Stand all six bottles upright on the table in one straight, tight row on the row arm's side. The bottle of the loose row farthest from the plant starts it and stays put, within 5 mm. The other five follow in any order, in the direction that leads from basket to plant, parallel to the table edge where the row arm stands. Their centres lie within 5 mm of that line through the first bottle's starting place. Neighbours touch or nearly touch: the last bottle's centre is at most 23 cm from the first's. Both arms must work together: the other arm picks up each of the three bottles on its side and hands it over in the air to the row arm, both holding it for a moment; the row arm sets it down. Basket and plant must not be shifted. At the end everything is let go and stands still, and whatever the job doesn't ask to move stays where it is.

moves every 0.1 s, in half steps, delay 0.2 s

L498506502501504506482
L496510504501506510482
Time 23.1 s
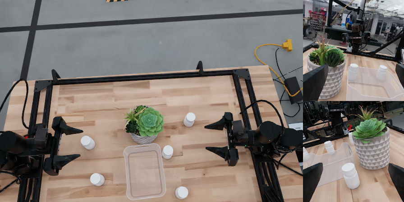C566 R544701303401514507510525596080 L440686294600496506506481402080

L489520507504512520489
L487528509506518529500
L483536515507522537500
L481542516508524543500
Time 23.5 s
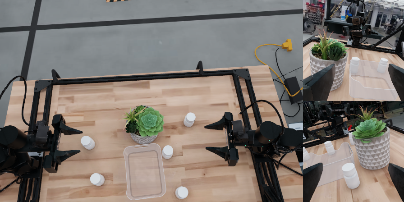C566 R544701303401514507510525596080 L439690296600506502503483401063

L478542518510524543500
L481542516512524543500
L480544520514524543500
L480544522516524544500
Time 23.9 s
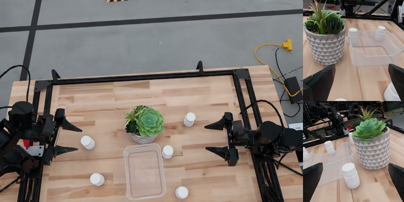C566 R544701303401514507510525596080 L435698300593535488492489401063

L478542524516520544500
L480540520517520542500
L482536519515516537500
L487530517515514531500
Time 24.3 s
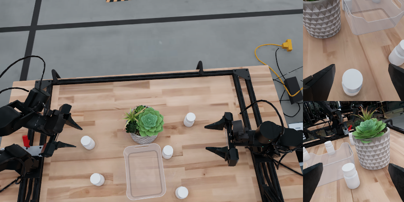C566 R544701303401514507510525596080 L431707304574564480479494402063

L491526513514512525500
L495526510510510519500
L502522504507506513500
L506520499503504506500
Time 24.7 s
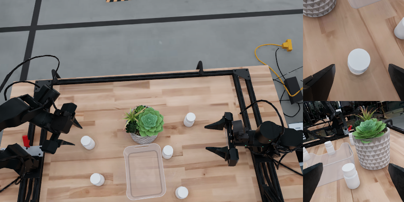C566 R544701303401514507510525596080 L428714307557580481470498405063

L504510500
hold
hold
hold
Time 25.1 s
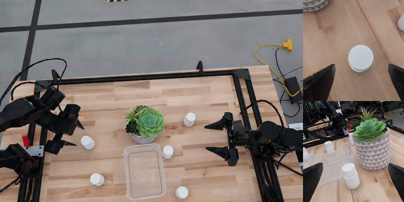C566 R544701303401514507510525596080 L429717307553583481468500405063

hold
L510516497
L519534492
L523542490
L521540492
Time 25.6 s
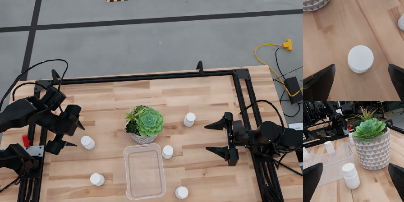C566 R544701303401514507510525596080 L430719307553583481467500406063

L519530494500500502490
L512520495500500502490
L506510497498500500467
L502504498500500500472
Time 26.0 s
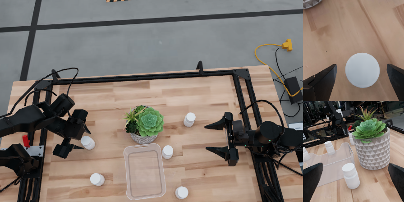C566 R544701303401514507510525596080 L434725305553583481467500406056

L500502500500500500483
L500502498500500500491
L500502498500500500491
L498500498500500500491
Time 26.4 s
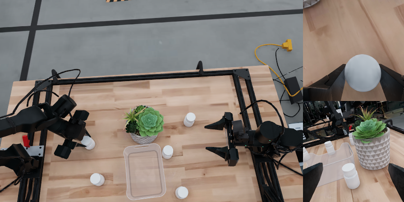C566 R544701303401514507510525596080 L434726305553583481467500405036

hold
hold
L498484496
L499466492500502500490
L495452465500514500490
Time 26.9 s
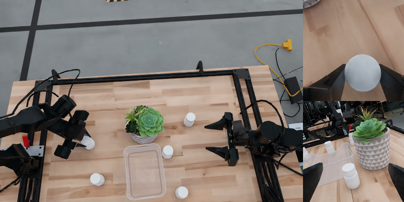C566 R544701303401514507510525596080 L434726305553583481467500405036

L488450435500522500490
L484462402500532500490
L482478382500540500490
L487492372500544500490
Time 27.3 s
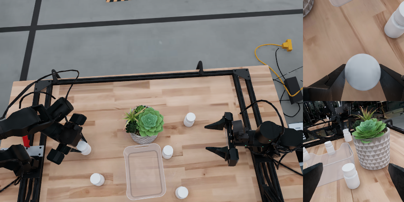C566 R544701303401514507510525596080 L432718296550583475457499410036

L493498373500546498490
L513504377500546498490
L530508382500546498490
L546510404500540498490
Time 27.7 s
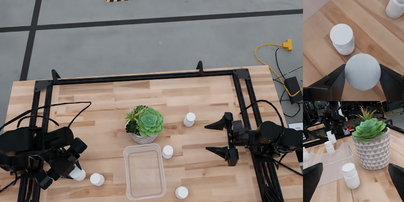C566 R544701303401514507510525596080 L430717271540583461432498427036

L555512424500532498490
L547514444500524498490
L536518453500518500490
L521516468500510500490
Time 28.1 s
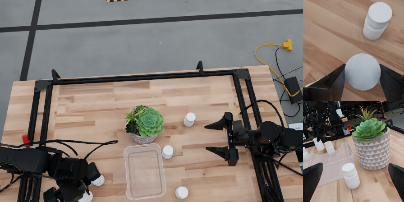C566 R544701303401514507510525596080 L439719253529583453415499447036

L512512477
L505506488
hold
hold
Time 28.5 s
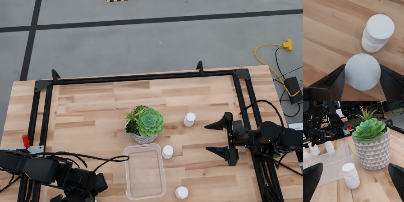C566 R544701303401514507510525596080 L443723246526583451412499453036

hold
L501502492
L504504482
L504506480
L503508484
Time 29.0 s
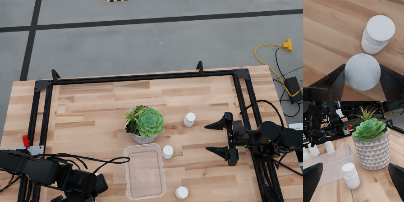C566 R544701303401514507510525596080 L443723245526583451412499453036

L503508488
L501510490
L501508494
L500504496
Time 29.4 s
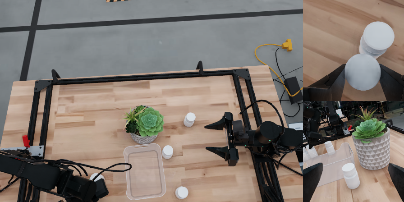C566 R544701303401514507510525596080 L443725242526583451412499453036

L500504498500500500527
L502502500500500500527
L500500500500500500519
hold
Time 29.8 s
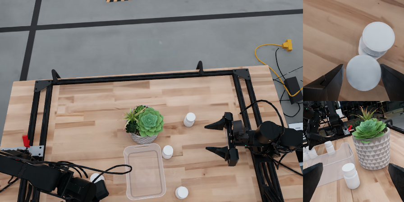C566 R544701303401514507510525596080 L443726241526583451412499453050

L497484508
L492472517
L483454535
L478440548502502500500
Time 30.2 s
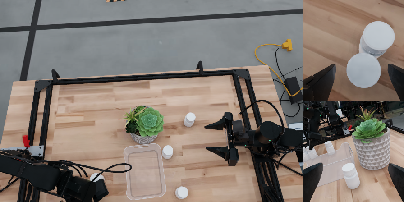C566 R544701303401514507510525596080 L443724243526583451412499452061

L485454577510500503500
L491478600515500507500
L506492599515500507500
L515496586513500507500
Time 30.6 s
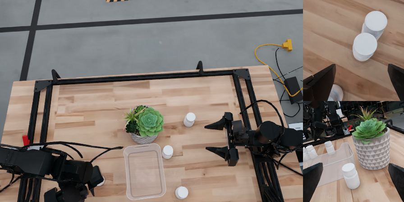C566 R544701303401514507510525596080 L440715255524586454412499452061

L520498566512500505500
L517500554510500505500
L511508531506500503500
L509514513
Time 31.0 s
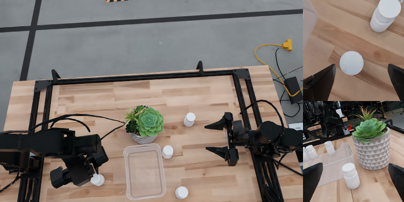C566 R544701303401514507510525596080 L442715271520590462412499452061

L504510500
L502504500
hold
hold
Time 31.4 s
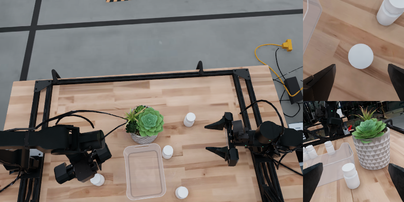C566 R544701303401514507510525596080 L444716274519591464412500452061

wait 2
L505516492
L509534487
L508544483
L507542485
L505532486500500500491
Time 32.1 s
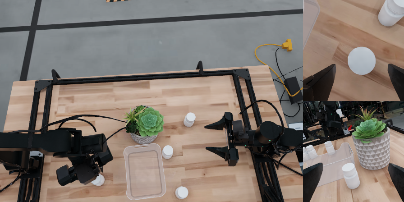C566 R544701303401514507510525596080 L445721272519591464412500452061

L505522490500500500491
L502512496500500500468
L500506498500500502472
L500502500500500502483
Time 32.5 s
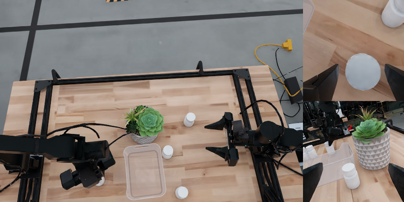C566 R544701303401514507510525596080 L446726270520591464412500452049

L500502500500500500490
L500502500500500500490
L498502500500500500490
hold
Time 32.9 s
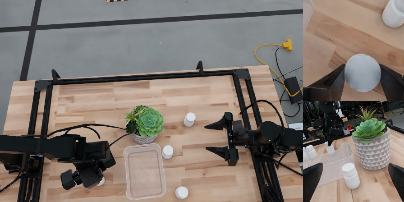C566 R544701303401514507510525596080 L446727270519591464412500452037

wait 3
R501504508502498496488 L498482498
R503508512504496494488 L498466498
R508516525507492491491 L494464473
R509522533509490487500 L484474448
R514530551514486479500 L483488440
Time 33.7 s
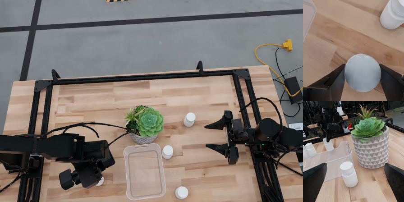C566 R545702305402517506509523597069 L446723269519591464412500452037

R519540564516484475500 L483500446
R524542570518484475500 L491510463
R524542570518484475500 L498514476
R521536564516486477500 L501506490
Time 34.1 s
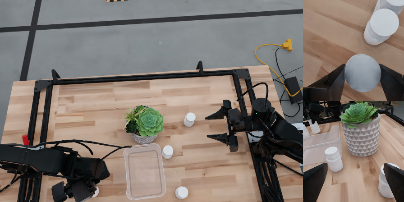C566 R548708316405530499503514599068 L442721258519591464412500452037

R519530558514488481500
R504532545511492485500
R491534533509494489500
R487528517504498494500
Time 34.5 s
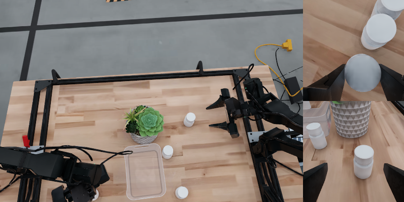C566 R552716328411544494495504600068 L442722256519591464412500452037

R489518507
R494510499
hold
hold
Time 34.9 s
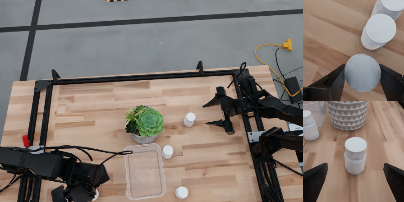C566 R550720331412548494493501600068 L442722256519591464412500452037

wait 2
R488512499 L501506494
R474522500 L501510490
R460538501 L501510488
R452544500 L501510488
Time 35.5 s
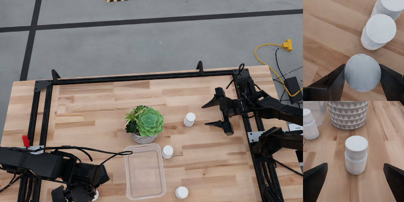C566 R549722331413548493493501600068 L442723256520591464412500452037

R456546498 L503510490
R460542497502498502500 L503510494
R468534499 L500510496
R474530500 L500508496
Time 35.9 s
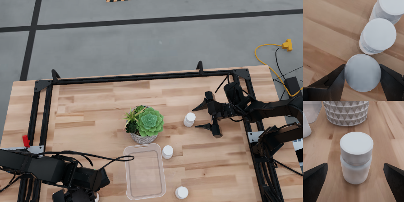C566 R540731330413548493493502600068 L443725253520591464412500453037

R480520498500500500488 L500508498
R486514499500500500488 L500504498
R492506499500500500466 L500504500500500500526
R498502500500500500472 L500502500500500500526
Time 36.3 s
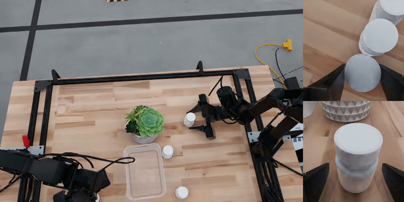C566 R536736330413548493492500600061 L443726253520591464412500453037

R500502500500500500482 L498502500500500502519
R500500500500500500489
R498500498500500500489
R498500500500500500489
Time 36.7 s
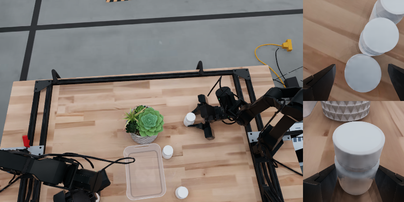C566 R535737330413548493493501600042 L443727253519591464412500452062

hold
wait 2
R498482498 L497482508
R497464494500502500490 L495462516
R482444470500506500490 L500432526500494500500
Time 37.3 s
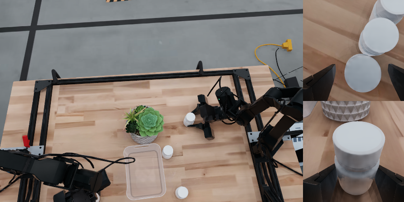C566 R535736330413548493493501600042 L443726253519591464412500452062

R472434451500510502490 L506412529500488498500
R454434426498514502490 L543402532500470498500
R443436411498518502490 L574404532500456500500
R436438404498520502490 L597412540500448500500
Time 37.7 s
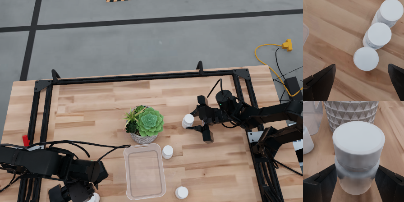C566 R531726323413549497497500600042 L444712258522591465415499447062

R436442404500520502490 L602424547500450500500
R436448402500520500490 L604434549500454500500
R434450404500520500490 L606436547500456498500
R434458404498520500490 L597444542500460500500
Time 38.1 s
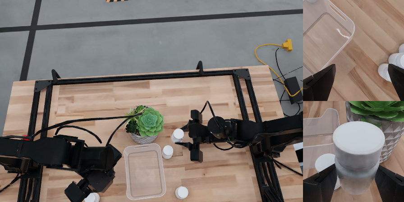C566 R518715305413549509510499600042 L463696266532591474438500421062

R432458408498520502490 L587450540500466500500
R439466418500516500490 L570462530500474500500
R444470429500514500490 L558470525500478500500
R448480453500510500490 L540478520500484500500
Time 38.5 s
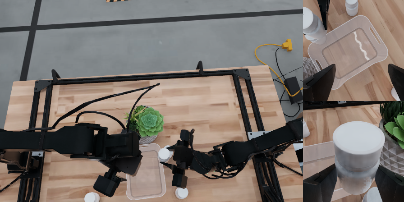C566 R504707286415549521523498597042 L482685274538591484461500408062

R450488470500506500490 L527484512500490500500
R461494489 L511492507
R472496498 L504498502
R488500501
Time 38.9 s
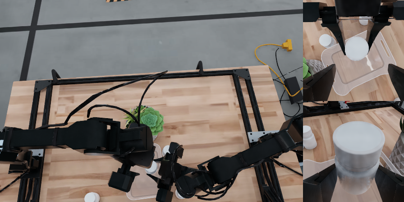C566 R494704277417549526529498596042 L490682277539591487470500405062

R496498500
hold
hold
hold
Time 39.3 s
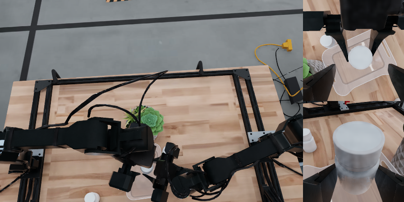C566 R491704278417549527529497596042 L490681277539591488470500405062

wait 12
L504510498
L506522497
L508532497
L510536495
L508536495
L508532495
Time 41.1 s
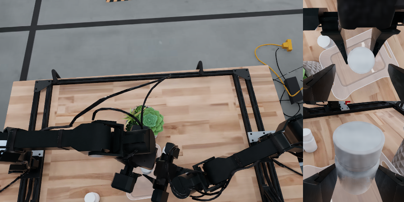C566 R491704277417549527529497596042 L491686277539591487470500405062

L508524497
L508520499
L506516499500498500490
L504510496500500498490
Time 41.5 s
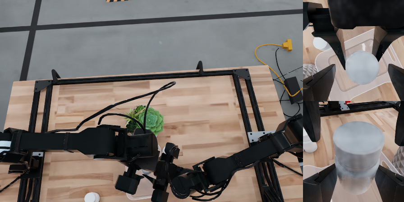C566 R491704277417549527529497596042 L493692276539591487470500405062

L502504500500500500468
L500502500500500500473
L500500502500500500484
L500500498500500500490
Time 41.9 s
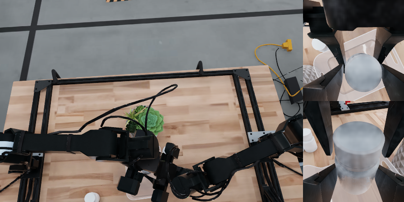C566 R491704277417549527529497596042 L494694276539591488470500404040

L500502500498500500490
L500500500500500500490
hold
hold
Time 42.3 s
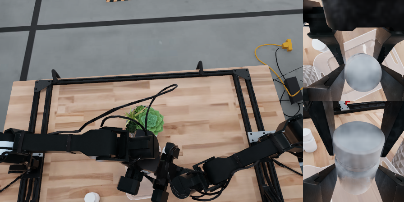C566 R491704278417549527529497596042 L494694276539591488470500404037

hold
hold
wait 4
R500500500500502500519
R500500500500500500519
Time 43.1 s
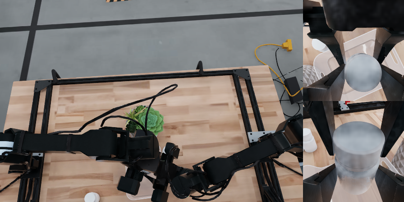C566 R491704278417549527529497596042 L494694276539591488470500404037

R502500500500500500522
R504500500500500500511
R516498495500500500506 L484500503
R533498493 L467502507
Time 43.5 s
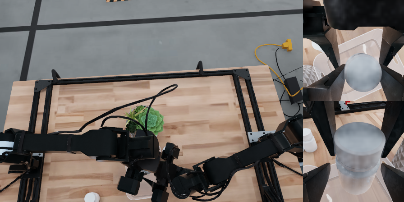C566 R491703277417549527529497596063 L494694276539591488471500404037

R559500493500496500500 L441508507500508500490
R579502497500492500500 L423510507500516500490
R586526529500480500500 L404524496500532500490
R583544557500468500500 L395536485500544500490
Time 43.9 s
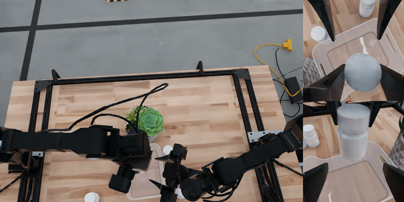C566 R500703276416549525527497596067 L485695277539591487468500405037

R578556575502462498500 L393554479500552502490
R574552573502460500500 L397560479500552500490
R563544564502466500500 L403568482500550500490
R556538555502470500500 L411568482500548498490
